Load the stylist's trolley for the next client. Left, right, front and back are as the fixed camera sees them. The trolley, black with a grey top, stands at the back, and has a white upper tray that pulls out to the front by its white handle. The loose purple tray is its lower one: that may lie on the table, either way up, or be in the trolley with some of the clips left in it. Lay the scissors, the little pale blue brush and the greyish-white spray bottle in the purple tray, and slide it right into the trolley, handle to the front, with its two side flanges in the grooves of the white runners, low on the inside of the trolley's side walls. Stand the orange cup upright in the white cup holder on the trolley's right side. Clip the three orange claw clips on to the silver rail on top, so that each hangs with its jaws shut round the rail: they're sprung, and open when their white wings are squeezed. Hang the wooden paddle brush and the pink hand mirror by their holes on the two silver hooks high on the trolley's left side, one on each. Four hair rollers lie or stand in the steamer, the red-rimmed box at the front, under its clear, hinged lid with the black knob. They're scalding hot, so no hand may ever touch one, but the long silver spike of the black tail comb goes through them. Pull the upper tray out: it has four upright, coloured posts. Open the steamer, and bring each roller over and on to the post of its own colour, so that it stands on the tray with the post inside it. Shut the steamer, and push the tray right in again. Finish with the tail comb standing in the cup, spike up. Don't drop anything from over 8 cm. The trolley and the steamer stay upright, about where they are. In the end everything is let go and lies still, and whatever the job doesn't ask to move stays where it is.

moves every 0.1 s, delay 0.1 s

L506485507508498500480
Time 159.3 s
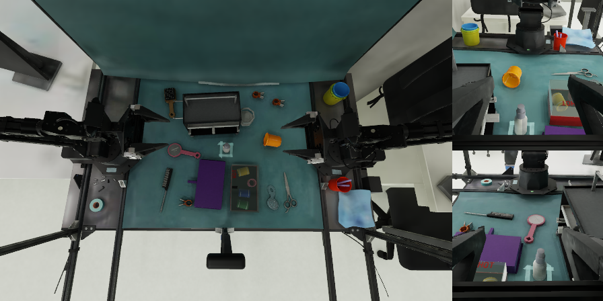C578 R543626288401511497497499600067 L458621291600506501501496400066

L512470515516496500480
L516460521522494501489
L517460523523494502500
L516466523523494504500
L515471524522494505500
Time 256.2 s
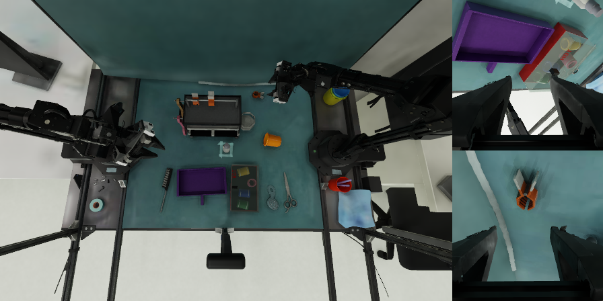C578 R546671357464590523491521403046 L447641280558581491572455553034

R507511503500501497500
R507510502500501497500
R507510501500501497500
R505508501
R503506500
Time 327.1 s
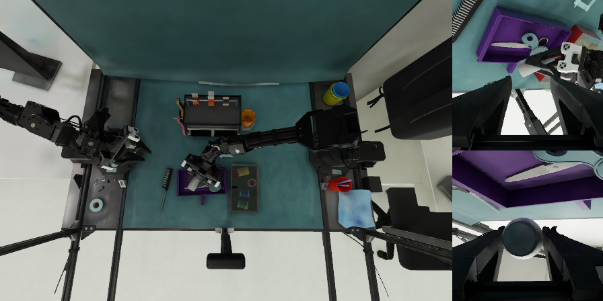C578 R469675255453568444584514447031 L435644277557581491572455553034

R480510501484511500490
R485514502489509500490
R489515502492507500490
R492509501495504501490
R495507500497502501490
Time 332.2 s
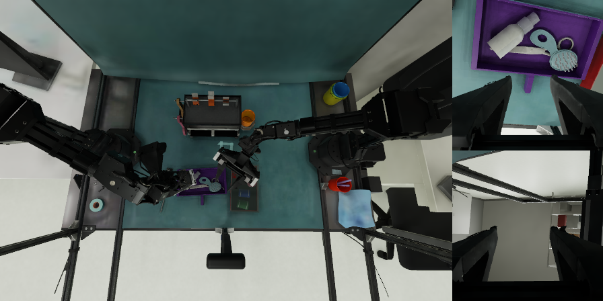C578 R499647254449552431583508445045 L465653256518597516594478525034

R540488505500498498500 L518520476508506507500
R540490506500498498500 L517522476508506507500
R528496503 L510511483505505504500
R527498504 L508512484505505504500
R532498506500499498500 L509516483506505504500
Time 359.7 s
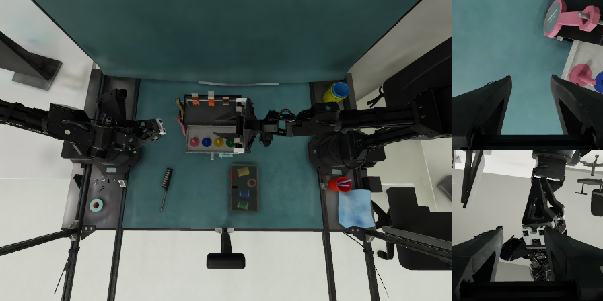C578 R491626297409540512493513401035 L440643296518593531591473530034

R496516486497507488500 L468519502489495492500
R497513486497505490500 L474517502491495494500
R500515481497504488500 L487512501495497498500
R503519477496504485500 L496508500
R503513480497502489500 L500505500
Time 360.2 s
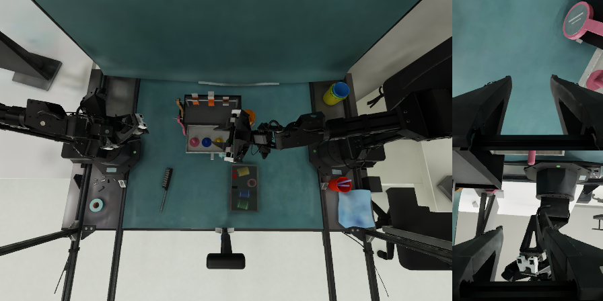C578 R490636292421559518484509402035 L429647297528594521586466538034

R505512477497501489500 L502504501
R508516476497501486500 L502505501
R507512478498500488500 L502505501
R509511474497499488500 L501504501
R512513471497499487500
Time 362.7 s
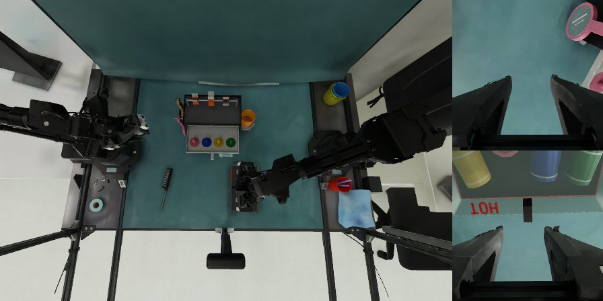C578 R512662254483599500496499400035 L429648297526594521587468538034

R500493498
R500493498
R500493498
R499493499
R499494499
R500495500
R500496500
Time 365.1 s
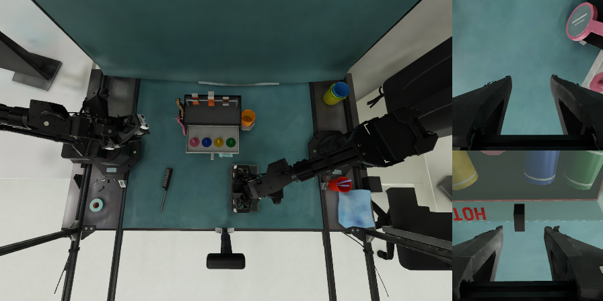C578 R509669252480598499499499400035 L429648297526594521587468538034

R501520503501501497500
R502517504501501497500
R503514504501501497500
R503511504501502497500
R503511504501502497500
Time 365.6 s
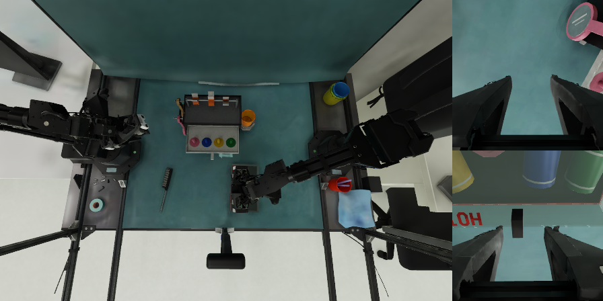C578 R508672252480598499499499400035 L429648297526594521587468538034

R503511504501501497500
R503511504
R503509504
R501505503
R500502501
hold
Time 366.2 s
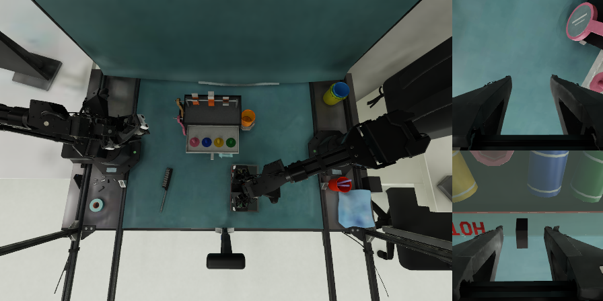C578 R509674253482598500498500400035 L429648297526594521587468538034

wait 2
R500500500500501500495
R500500500500500500495
R500500500500500500494
R500500500500500500494
R500500500500500500494
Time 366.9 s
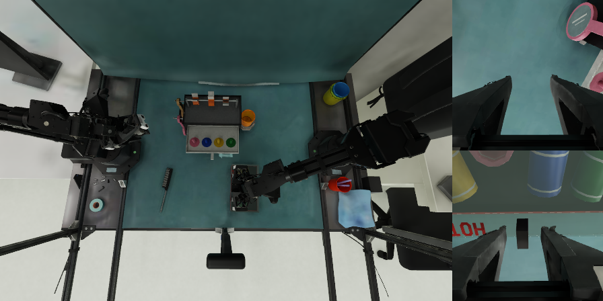C578 R509674253482598500498500400028 L429648297526594521587468538034

R500500500500500500494
R500500500500500500494
R501501500500500500494
R500500500500500500494
R501500499500500500494
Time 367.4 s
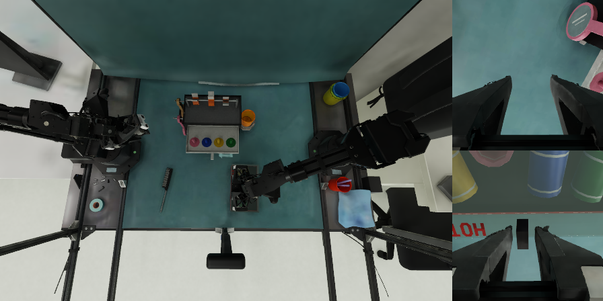C578 R509674253482598500498500400017 L429648297526594521587468538034

R500500499500500500494
R500500500500500500495
R500500500500500500495
R500500499500500500495
R500500499500500500495
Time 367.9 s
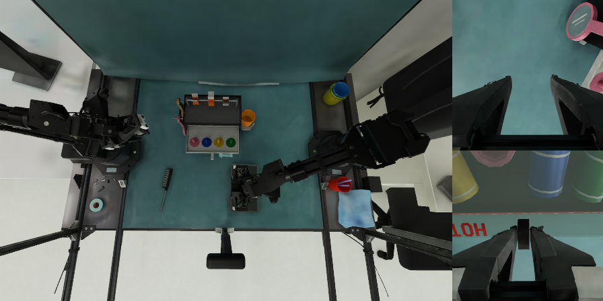C578 R509675253482598500497500400010 L429648297526594521587468538034

R500500500500500500495
R509486500500499506507
R519472499500499512500
R529464499500499516500
R536464498501498517500
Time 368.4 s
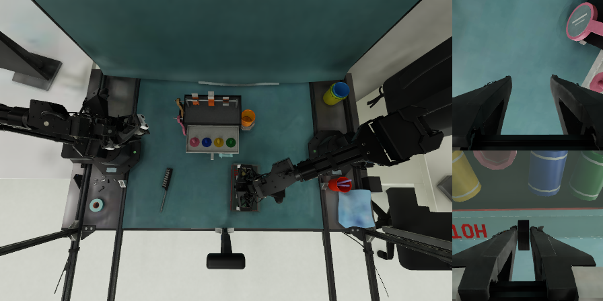C578 R513670253474597500497499400010 L429648297526594521587468538034

R539472498501498517500
R540478498501498516500
R529487499500498511500
R530493499501498511500
R535496499501499513500
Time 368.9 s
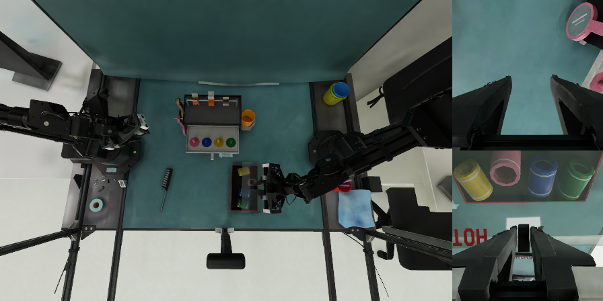C578 R528660253453588500497499400010 L429648297526594521587468538034

R529498499501498511500
R527503499501497510500
R526506499502498510500
R526507499502498509500
R518506500502498506500
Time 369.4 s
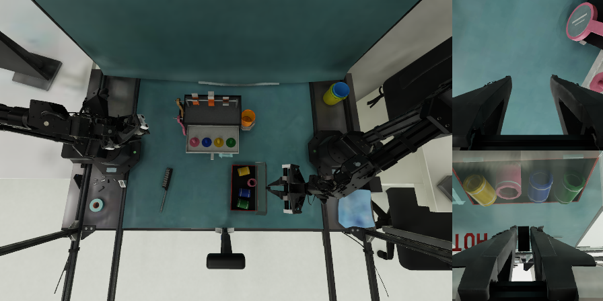C578 R540659253439579500497498400010 L429648297526594521587468538034

R514507500502498505500
R512508500502499505500
R512509500502499504500
R511509500502499503500
R509508500502499503500
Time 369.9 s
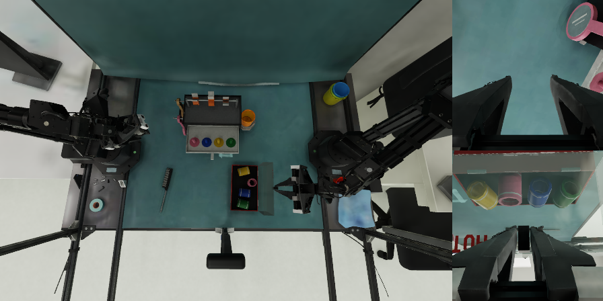C578 R546661252432574500498498400010 L429648297526594521587468538034

R509508501502499502500
R509508501502499502500
R508508500501499502500
R505506501
R503505501
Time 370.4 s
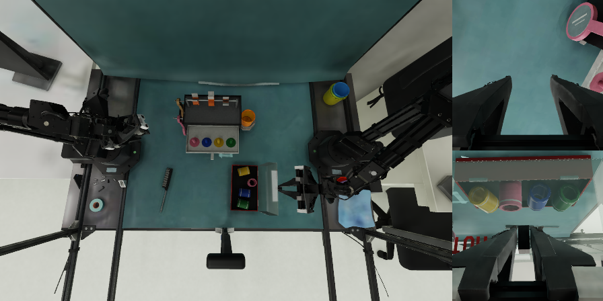C578 R550663252429571500498498400010 L429648297526594521587468538034

R502504501
R502504501
R501503501
R501504501
R501503501
R501503501
R500503501
R500502501
hold
R500502501501500500525 L509506493503507503516
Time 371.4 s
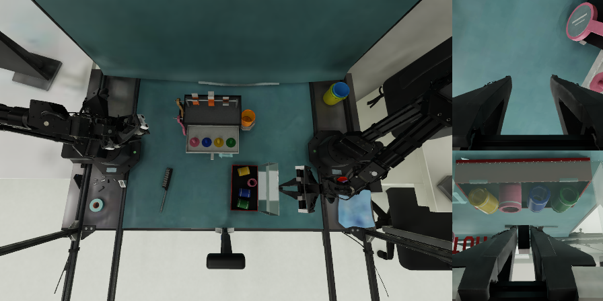C578 R550664252429570500499498400010 L429648297526594521587468538034

R500502501501500500525 L516512486506514507516
R506486499500500501516 L520514482507518506509
R512471498498501502500 L520512483507520503500
R513469496497500503500 L516507488505515501500
R496468496494501506500 L512505490505513500500
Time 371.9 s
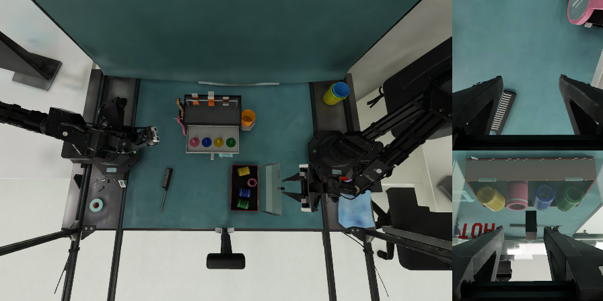C578 R553661254429570502497500400034 L435654292522594524595473518050

R479468498493502508500 L511505490505513499500
R468465501492503510500 L512506489506515499500
R476474501494502507500 L508505492504511499500
R476474499495500508500 L506505494504511499500
R472470497495498510500 L505506494504512498500
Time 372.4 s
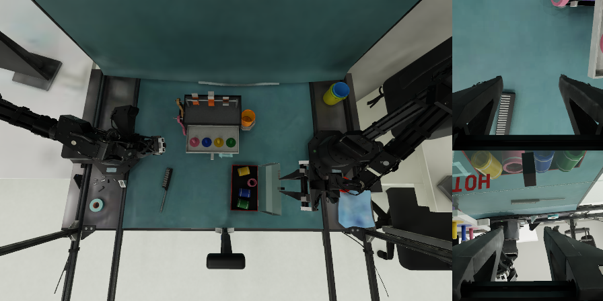C578 R546651255423564500494492401034 L440656289527592527596472499050

R466464499494499512500 L507507492505514498500
R474472500496499509500 L505505493504511499500
R475471499497498509500 L505504494504511498500
R472469498498496510500 L505505494504513497500
R467464499497496512500 L505506493505514497500
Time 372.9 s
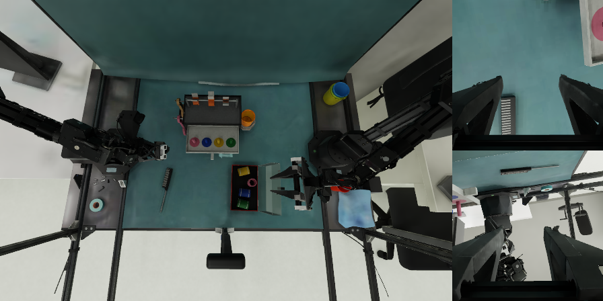C578 R535641255416554495497486401034 L442659287534590527594470482050

R475471499498497510500 L504504494503511498500
R476470497499495510500 L503504494504511498500
R475465494500492511500 L504505494504513497500
R471461497500491513500 L504505494505515497500
R471458495503488514500 L505505493506518496500
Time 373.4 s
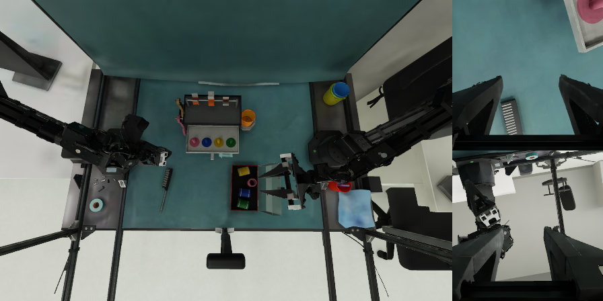C578 R525630255410541488506485401034 L444661285541587526588469464050

R473457492504485515500 L505506492507520495500
R483468493503489511500 L504504493504515496500
R488472493505488509500 L503504494505515495500
R490471491507484510500 L504505494506518495500
R492472492510482510500 L504505492507522494500
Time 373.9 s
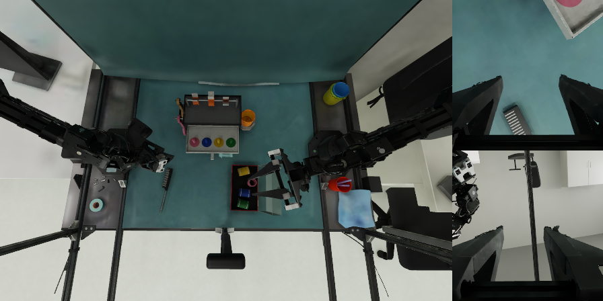C578 R517618253408529473526494404034 L446664283552582523575469442050

R495477495511482509500 L504505492507523494500
R500482496512482507500 L504505492508523494500
R503486498513481505500 L503506492508522494500
R507492504515482502500 L503506492508522494500
R509494509516484501500 L503506492508522495500
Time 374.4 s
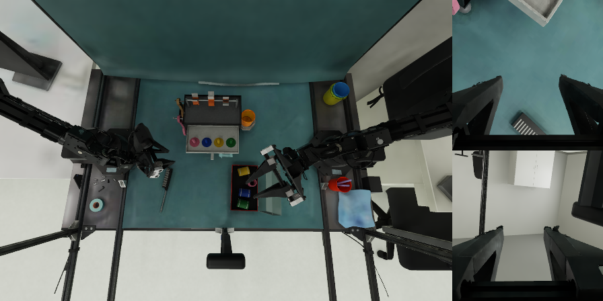C578 R516614251417529453552514416034 L448667280564575513549473417050

R513499517517486499500 L503506493508522495500
R516500523517487498500 L503505494508521495500
R521502528515491497500 L502505495508519496500
R524503528514494496500 L501505495507517497500
R524502526512495497500 L501505496506514498500
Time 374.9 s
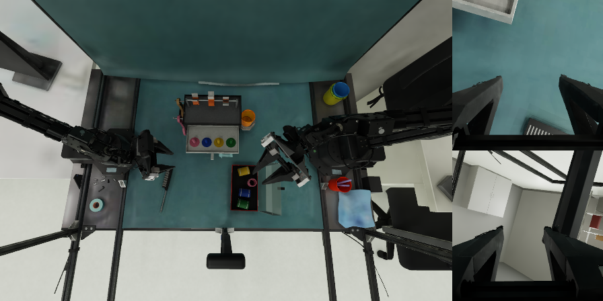C578 R523619260429548448569529433034 L450669278572570501518482403050

R528507522509497497500 L501505496506513499500
R532510520507500497500 L501505496506513499500
R535510518506500498500 L501505496505514499500
R525505512504500499500 L500504497503510499500
R525507510503502500500 L501504497503509499500
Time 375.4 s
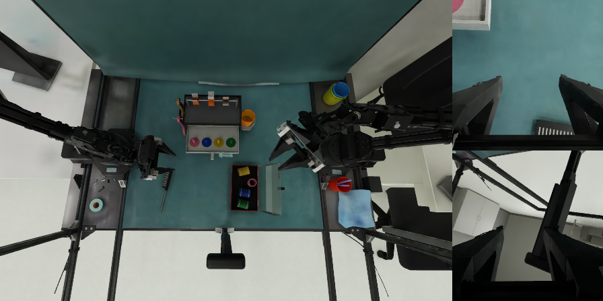C578 R536624269434558453572532439034 L451671276572569493497492400050

R529510510502504501500 L500505496504511500500
R535511511502505502500 L500505496505513500500
R524507509501504502500 L500504498503508500500
R511502504 L500505496503511500500
R502499501 L500507495505517501500
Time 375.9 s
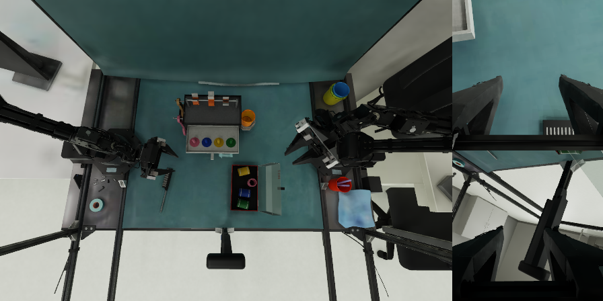C578 R548629274431559458569535437034 L451673275571569486481499402050

L501507494506520501500
R499497500 L502506494506521501500
R499497499 L503504493505522501500
R499497499 L504503494504522501500
R499497500 L503502495502522500500
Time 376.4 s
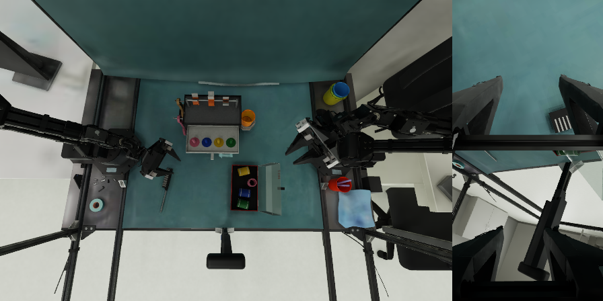C578 R549629274431559458569535436034 L451678273562573472451508413050

R499498500 L503502495501522501500
R499497500 L502500495501521501500
R499498499 L501500496501521501500
L500500497500522501500
R499498500 L499500498499522502500
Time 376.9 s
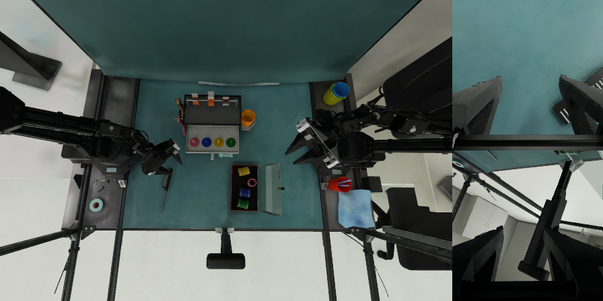C578 R549629274431559458569535436034 L451680271546577456423510437050

R499498500 L498499498498522502500
L497498499498522501500
L496496500498521501500
L496496501497521501500
L494496502497522502500
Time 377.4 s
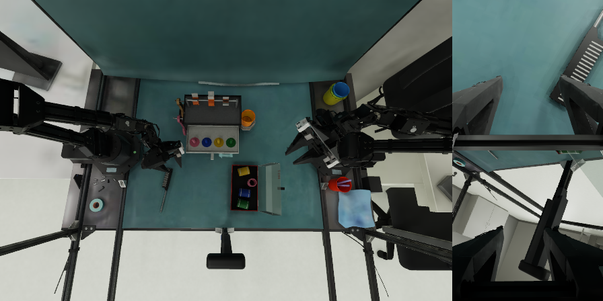C578 R548629274431559458569536436034 L448681271525578442406506467050

L493495502497522502500
L492494503497521501500
L492494503497518501500
L494494503497513501500
L495494502497511501500
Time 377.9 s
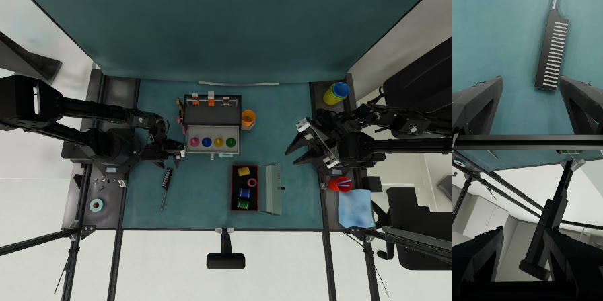C578 R548629274431559458569536436034 L444681273502577436400502499050

L495494502497510501500
L495493502498511500500
L496493503498510500500
L498494501498506500500
L500495500
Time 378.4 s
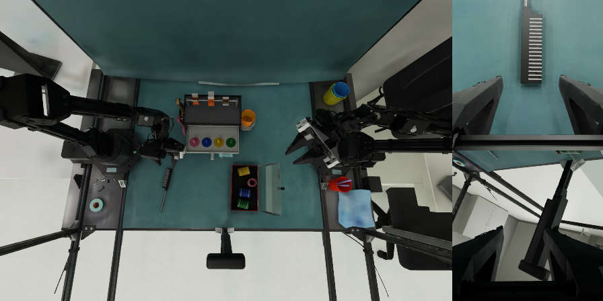C578 R548629274431559458569536436034 L441680274489575435401499516050

L502496499
L502496498
L503495498
L503495498
L503496498
L502497499
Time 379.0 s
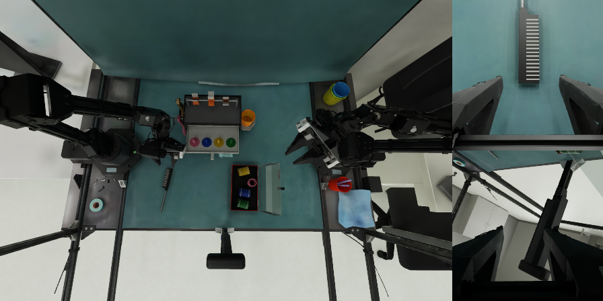C578 R548629274431559458569536436034 L440680274488574434402499518050

L502497499
L501498500
hold
hold
hold
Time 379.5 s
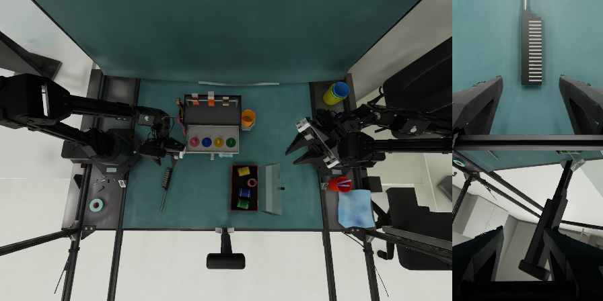C578 R548629274431559458569536436034 L441679274489574434401500517050

L498509492
L496517484
L495516485
L493517484
L492518484
L492519484
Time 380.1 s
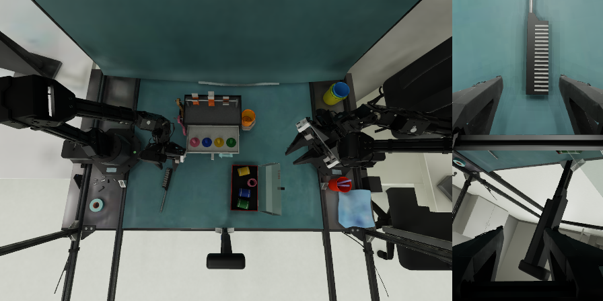C578 R548629274431559458569536436034 L442684270491575434401502516050

L492513488
L491511490
L492511490
L492511490
L491511491
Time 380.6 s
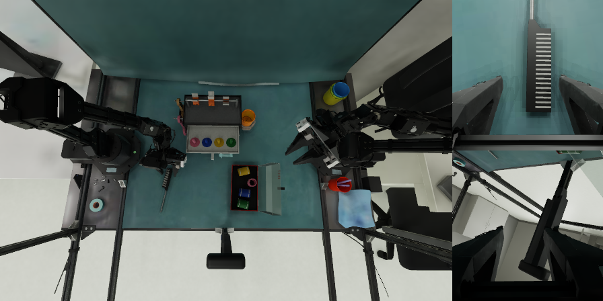C578 R548629274431559458569536436034 L441688266491575434401502516050

L491511492
L491510492
L492510492
L492508493
L492506495
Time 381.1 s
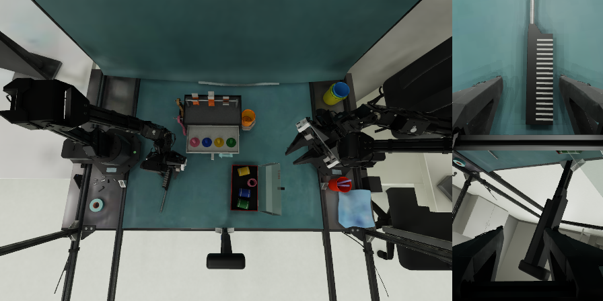C578 R548629274431559458569536436034 L441691263491575434401502516050

L492504497
L492504498500502503500
L492504498500502503500
L492503497
L494502498
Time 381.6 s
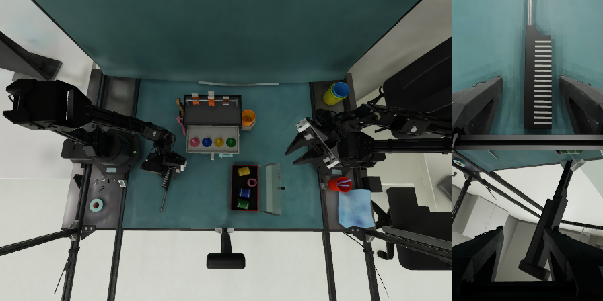C578 R548629274431559458569536436034 L440692263490575434401501516050

L495502499
L498501500
hold
hold
hold
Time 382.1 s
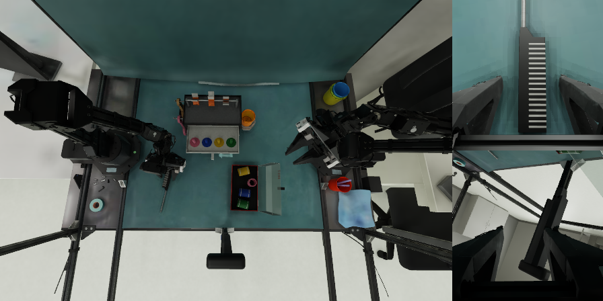C578 R548629274431559458569536436034 L439692262488574434402500518050

hold
L500500500500499499460
L500500500500500500460
L501500500500500500464
L501500500500500499478
L502500500500500499478
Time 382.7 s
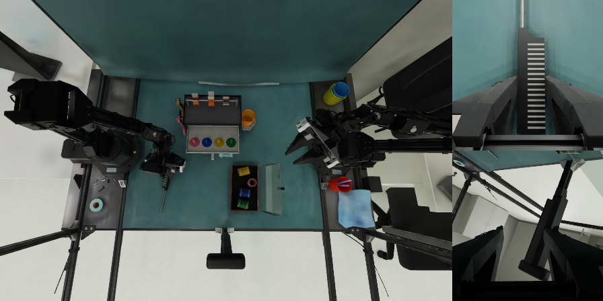C578 R548629274431559458569536436034 L438692262488574434402500517023

L501500500500500499478
L501484500
L502469500500499499490
L507467497500492495490
L512473496499485492490
L513484494499481491490
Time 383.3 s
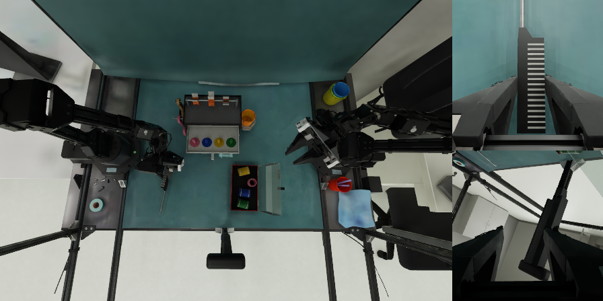C578 R548629274431559458569536436034 L440684262494574433401503512023

L514490495499479491490
L516493494500478490490
L516493493500478490490
L518492492500478491490
L520492492500478491490
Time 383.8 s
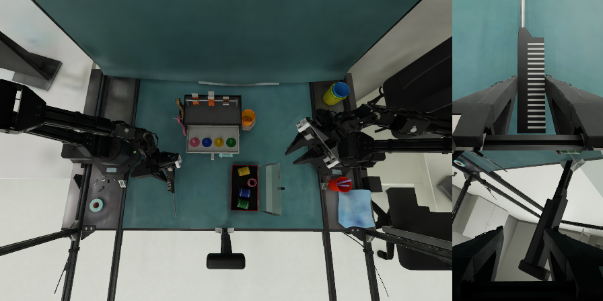C578 R548629274431559458569536436034 L446680259526573436403517481023

L522492492500477492490
L522491492500477493490
L523490491500477495490
L524490491500476497490
L524490492499476500490
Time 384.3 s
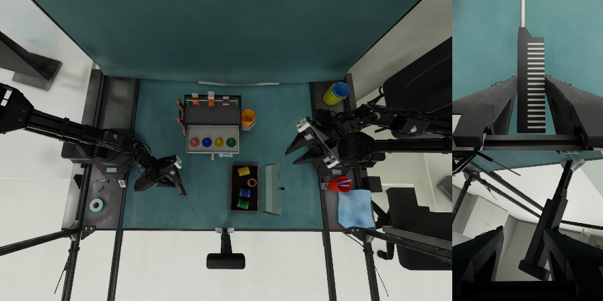C578 R548629274431559458569536436034 L455677255552569450417526450023

L526488492498476502490
L526487492498476504490
L525489492497476505490
L523489491497478506490
L522489491496479507490
